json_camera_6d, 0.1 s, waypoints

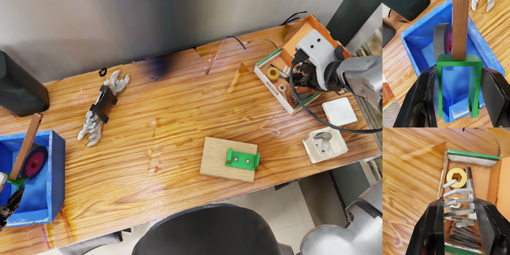R 224 -117 682, -43 -16 89, 72 -66 22, 29. L -325 106 557, 4 -36 93, 90 41 12, 38. Camera 698, 0 -31 -95
{"right": {"position": [0.224, -0.117, 0.682], "rotation": [-0.555, -0.731, -0.398, 0.715, -0.663, 0.221], "gripper": 0.029}, "left": {"position": [-0.325, 0.106, 0.557], "rotation": [0.427, -0.838, -0.341, 0.904, 0.410, 0.123], "gripper": 0.038}}

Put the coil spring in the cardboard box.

{"right": {"position": [0.224, -0.115, 0.686], "rotation": [-0.554, -0.731, -0.399, 0.715, -0.663, 0.223], "gripper": 0.000}, "left": {"position": [-0.324, 0.107, 0.562], "rotation": [0.428, -0.837, -0.341, 0.903, 0.412, 0.123], "gripper": 0.000}}
